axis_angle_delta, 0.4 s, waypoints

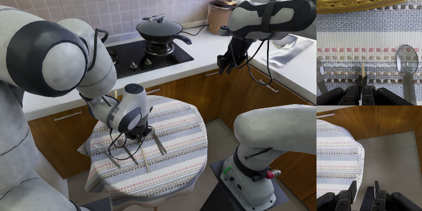R 349 -398 304, 15 8 -99, 1 -100 -8, 35. L 298 33 18, 4 0 -100, 1 -100 0, 4. Camera -197 92 791, 65 -21 -73, -30 -95 0

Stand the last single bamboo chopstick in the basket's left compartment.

right position: 0.1 -0.1 0.0; rotation: 0.75 0.66 -0.07 0.9; gripper: 3.5
left position: 2.0 1.8 10.5; rotation: 0.28 -0.96 0.07 17.8; gripper: 0.0
